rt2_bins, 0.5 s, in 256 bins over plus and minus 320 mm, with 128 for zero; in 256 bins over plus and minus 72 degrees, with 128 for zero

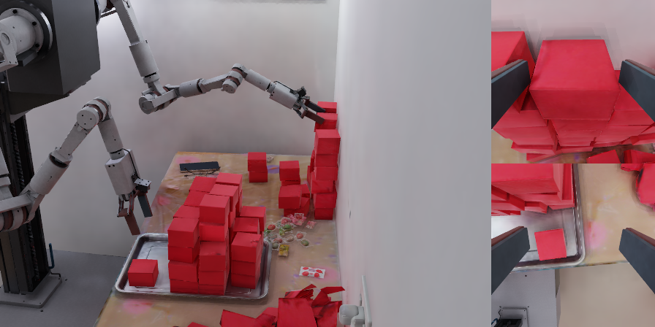R 389 -407 208, 25 1 -97, -3 -100 -2, 78. L 785 257 280, 88 3 -47, 3 -100 0, 78. Camera 886 -1699 990, -17 90 -41, 98 18 0

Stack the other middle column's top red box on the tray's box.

0 128 128 128 128 128 128 0 128 128 126 128 128 128 1
